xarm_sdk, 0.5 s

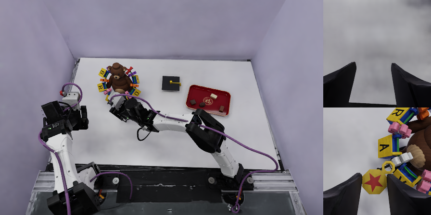R 326 226 128, 57 77 -28, 82 -52 24, 35. L 234 375 159, 71 1 -70, 0 -100 -1, 54. Camera -172 12 949, 52 0 -86, -1 -100 0
right.set_servo_cartesian([325.7, 225.7, 128.3, 140.0, -68.2, 95.9])
right.set_gripper_position(342)
left.set_servo_cartesian([234.3, 374.9, 159.1, -179.5, -45.5, -0.1])
left.set_gripper_position(524)

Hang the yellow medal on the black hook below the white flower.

right.set_servo_cartesian([326.3, 233.4, 112.8, 140.0, -68.1, 95.5])
right.set_gripper_position(240)
left.set_servo_cartesian([234.3, 374.8, 159.0, -179.5, -45.5, -0.1])
left.set_gripper_position(518)
